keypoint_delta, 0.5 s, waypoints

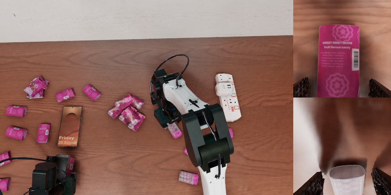R 97 902 303, 11 97 -20, 88 0 47, 55. L -283 904 110, 3 87 49, 100 0 -7, 60. Camera 920, 0 91 42, 100 0 0

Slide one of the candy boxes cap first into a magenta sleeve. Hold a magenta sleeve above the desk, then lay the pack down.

R500502499504499500496499496 L500499500496500502505500501
